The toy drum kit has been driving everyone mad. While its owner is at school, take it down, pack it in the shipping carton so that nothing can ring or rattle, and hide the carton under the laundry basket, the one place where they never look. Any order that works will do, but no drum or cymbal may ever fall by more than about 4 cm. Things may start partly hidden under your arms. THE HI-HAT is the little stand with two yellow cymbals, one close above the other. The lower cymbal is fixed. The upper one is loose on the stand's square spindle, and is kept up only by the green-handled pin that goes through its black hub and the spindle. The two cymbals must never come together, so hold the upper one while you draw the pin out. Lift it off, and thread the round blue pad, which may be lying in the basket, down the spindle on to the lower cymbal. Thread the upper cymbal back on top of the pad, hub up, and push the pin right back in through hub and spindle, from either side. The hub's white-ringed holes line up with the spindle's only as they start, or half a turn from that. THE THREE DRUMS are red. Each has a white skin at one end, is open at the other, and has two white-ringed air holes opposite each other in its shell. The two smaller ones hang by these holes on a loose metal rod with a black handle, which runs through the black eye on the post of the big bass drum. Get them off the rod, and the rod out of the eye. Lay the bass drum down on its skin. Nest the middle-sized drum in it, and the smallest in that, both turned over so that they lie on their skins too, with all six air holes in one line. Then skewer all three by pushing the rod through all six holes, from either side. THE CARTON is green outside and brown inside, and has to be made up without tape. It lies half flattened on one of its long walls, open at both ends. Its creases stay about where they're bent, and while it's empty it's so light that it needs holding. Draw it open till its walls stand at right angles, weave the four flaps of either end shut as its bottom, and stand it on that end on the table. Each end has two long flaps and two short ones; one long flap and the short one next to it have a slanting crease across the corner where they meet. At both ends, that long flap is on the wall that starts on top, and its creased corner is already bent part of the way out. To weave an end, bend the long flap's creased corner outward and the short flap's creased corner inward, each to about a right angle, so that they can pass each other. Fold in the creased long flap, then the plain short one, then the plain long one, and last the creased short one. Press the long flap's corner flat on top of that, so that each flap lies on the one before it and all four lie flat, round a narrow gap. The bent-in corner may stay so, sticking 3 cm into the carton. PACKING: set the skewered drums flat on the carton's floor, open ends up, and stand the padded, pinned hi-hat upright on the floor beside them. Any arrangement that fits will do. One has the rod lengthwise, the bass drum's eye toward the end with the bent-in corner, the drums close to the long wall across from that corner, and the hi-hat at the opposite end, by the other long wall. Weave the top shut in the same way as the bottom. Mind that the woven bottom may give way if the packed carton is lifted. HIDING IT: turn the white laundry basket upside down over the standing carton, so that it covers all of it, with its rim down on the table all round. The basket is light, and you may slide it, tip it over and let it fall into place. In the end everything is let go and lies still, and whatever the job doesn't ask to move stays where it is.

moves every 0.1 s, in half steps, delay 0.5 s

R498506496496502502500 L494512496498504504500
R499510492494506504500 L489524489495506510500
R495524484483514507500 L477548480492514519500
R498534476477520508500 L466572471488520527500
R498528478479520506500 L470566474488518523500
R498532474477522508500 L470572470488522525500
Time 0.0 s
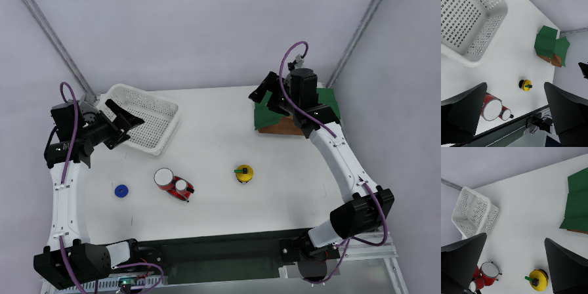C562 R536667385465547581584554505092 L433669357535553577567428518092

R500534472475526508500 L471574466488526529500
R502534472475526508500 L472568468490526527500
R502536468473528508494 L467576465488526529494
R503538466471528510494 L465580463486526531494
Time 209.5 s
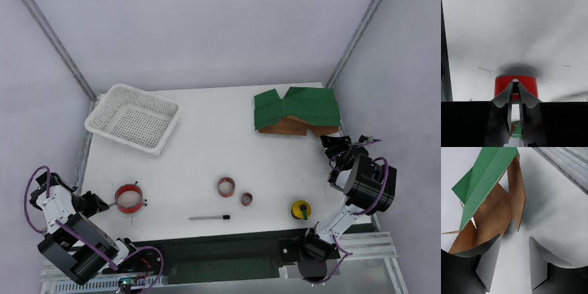C562 R613728380510526596561574473045 L397727306504600501447501585012

L480514494497500508500
L480512494495500508500
L480510496495500508500
L480508496495500510500
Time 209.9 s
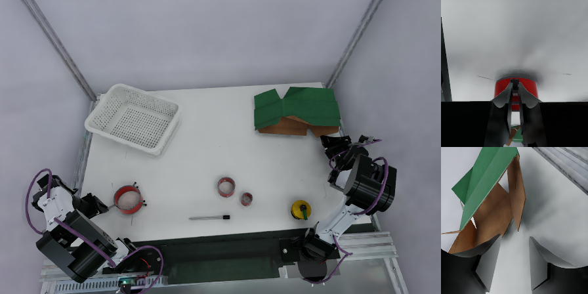C562 R613728380510526596561574473045 L395731306503600500448501585012

L482506497497500508500
L484502497497500508500
L484502497497500508500
L484500497497498508500
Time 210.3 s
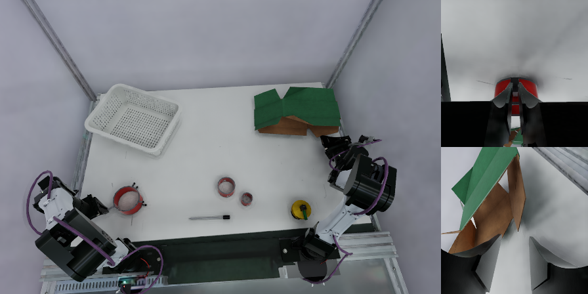C562 R613728380510526596561574473045 L394733305502600500448501585012

L484500497497498508500
L484500497497498508500
L484500497497498508500
L486500497497498508500
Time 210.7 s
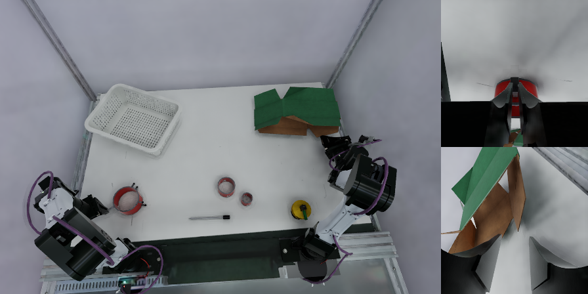C562 R613728380510526596561574473045 L394734305501600500449501586012

L486500497497498508500
L486500497498498506500
L486500497498498506500
L486500497498498506500
L486500497498498506500
L488500497498498506500
L488500497498498506500
L488500497498498506500
L488500497498498506500
L488500497498498506500
L488500497498500506500
L488500497498500506500
L488500499498500506500
L490500499
L490498499
L492498499
L492498499
L492498499
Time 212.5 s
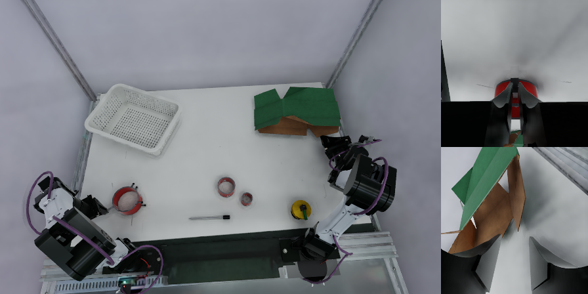C562 R613728380510526596561574473045 L393734305500600499449501586012

L494498500498500504514
L494498500498500504510
L496498502500500502507
L504496504
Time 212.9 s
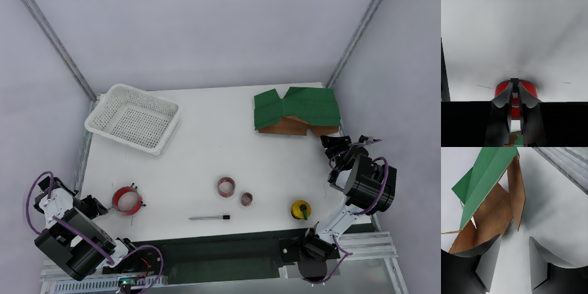C562 R613728380510526596561574473045 L393734305500600499449501586012

L508496507504500494500
L510496507504500494500
L512496507504500494510
L511496509505500492510
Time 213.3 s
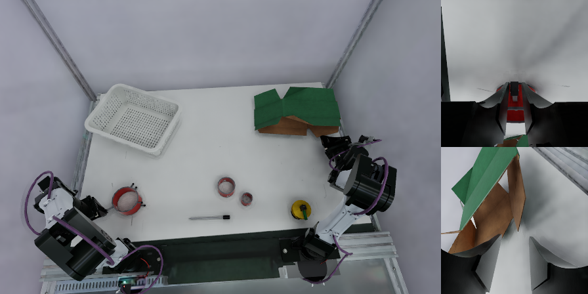C562 R613728380510526596561574473045 L391735304496600497449501586023

L511494509505500492508
L511494509504500494500
L511494509504500494500
L511494509505500492500
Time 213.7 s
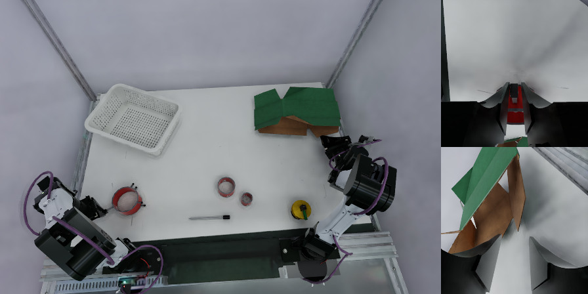C562 R613728380510526596561574473045 L391735303495600496448500586023

L511492509505500492505
L511490509505500492505
L513472509505500492500
L513452511505502492500
L527432514504508494500
L537414521508514497500
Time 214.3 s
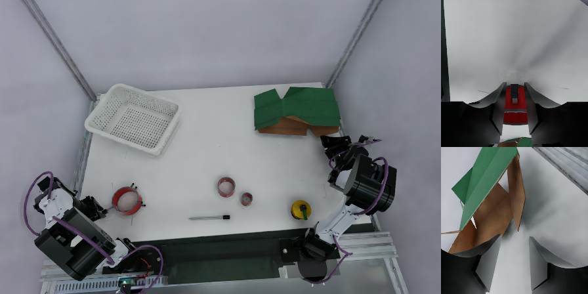C562 R613728380510526596561574473045 L391735303495600496448501585032

L564426527508528499500
L592444529506538496500
L583464522504532494500
L585476521502530494500
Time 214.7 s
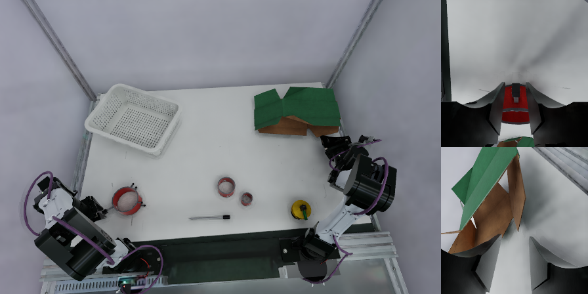C562 R613728380510526596561574473045 L391734303496600495448502585035

L587484517502530494500
L583488516502528494500
L593490515503532492505
L593492513500530494505
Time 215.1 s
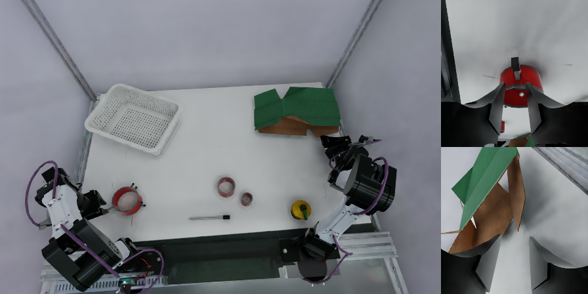C562 R613728380510526596561574473045 L398726306493600499461498592035

L585492511500526494500
L591492513500530494507
L591492511500530494507
L580492508500526496505
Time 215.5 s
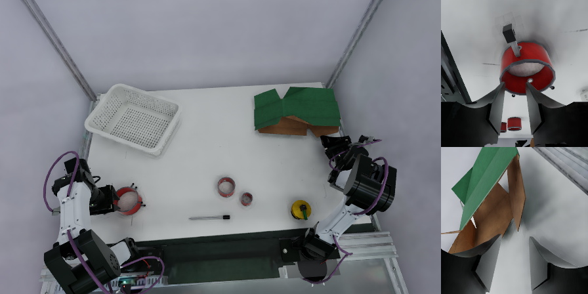C562 R613728380510526596561574473045 L408724310491600501479497598036

L587492511498530496509
L587492513498528496508
L579492514498526496506
L587486523502528496508
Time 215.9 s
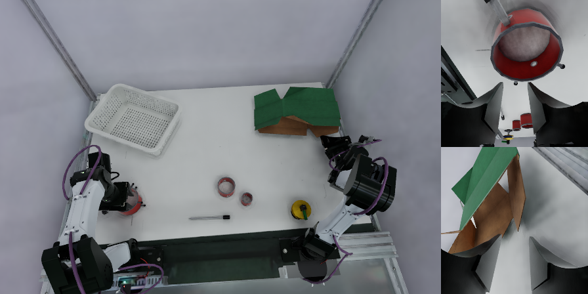C562 R613728380510526596561574473045 L420724313491600503497497600044

L588480533506530496508
L582478534506526494506
L590480533506530494509
L592480531506530494509
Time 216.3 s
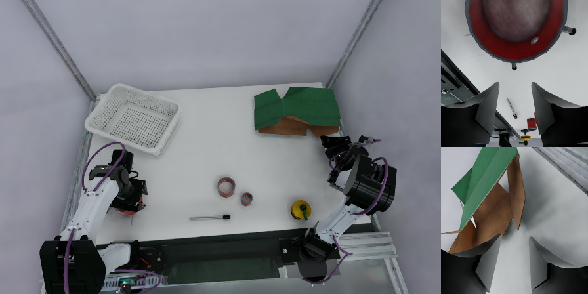C562 R613728380510526596561574473045 L431726313490599502516499599053

L584480529504528494506
L594480529504532494508
L594480529504534494508
L586480525504530494506
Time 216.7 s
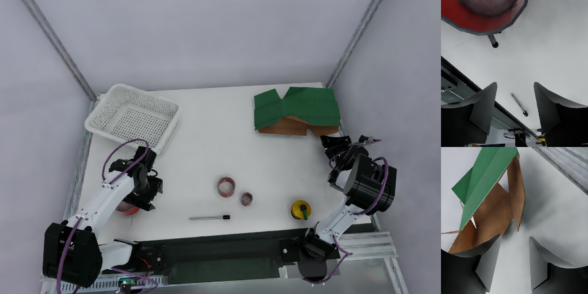C562 R613728380510526596561574473045 L442726315489599504533500595062

L594480523504536494508
L594480523502538494508
L587480521502536496506
L593482519500540496506
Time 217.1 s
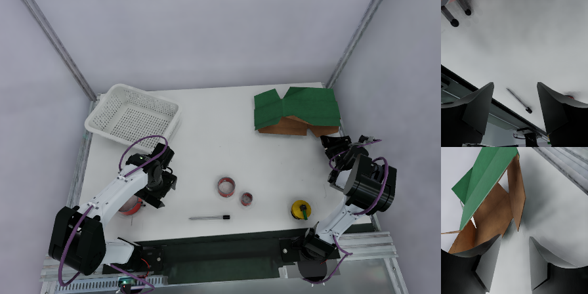C562 R613728380510526596561574473045 L453726319489599506547500588073

L593482515500542496505
L585480513500538496500
L589482511500542496500
L594482509498544498500
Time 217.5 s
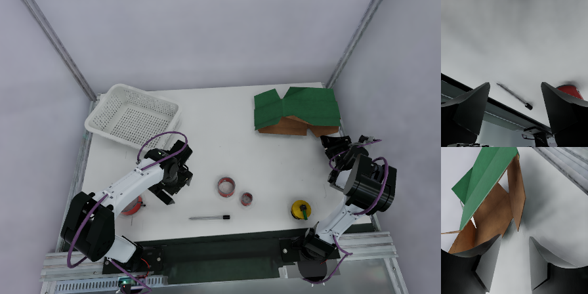C562 R613728380510526596561574473045 L464726322489599510561499579083

L583482510498540498500
L590482507498542498500
L584484500496542500500
L580480502498540500500
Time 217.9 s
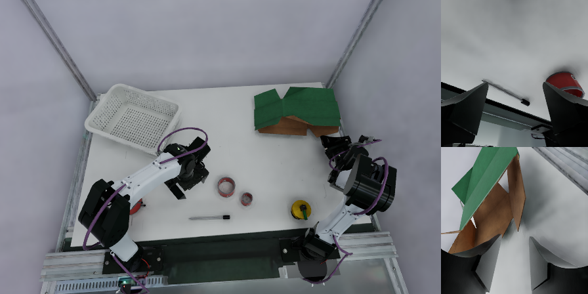C562 R613728380510526596561574473045 L476727326490599513574499567088

L576482500496538500500
L561484493496534500500
L553482492496530500500
L547482490496526500500
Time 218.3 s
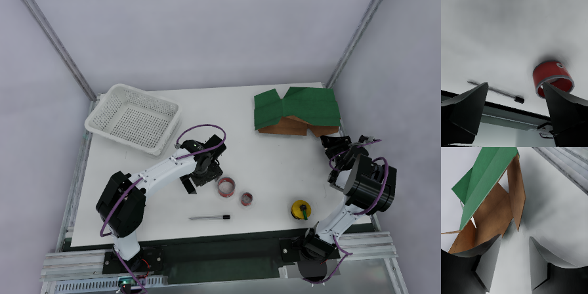C562 R613728380510526596561574473045 L487727330492598515585499553088

L543482487494524500500
L537484487494518498500
L531484484494518498500
L531484484494516498500
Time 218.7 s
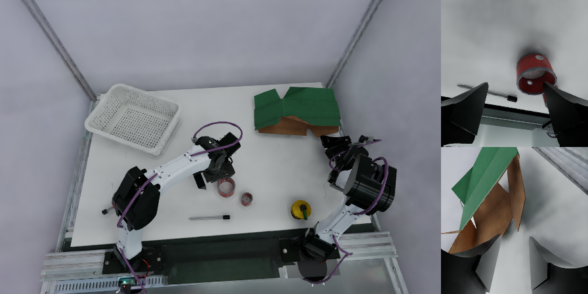C562 R613728380510526596561574473045 L497727332493598517592499540088

L537482485494516498500
L539482485496518498500
L533484483494516498500
L525484482494512498500
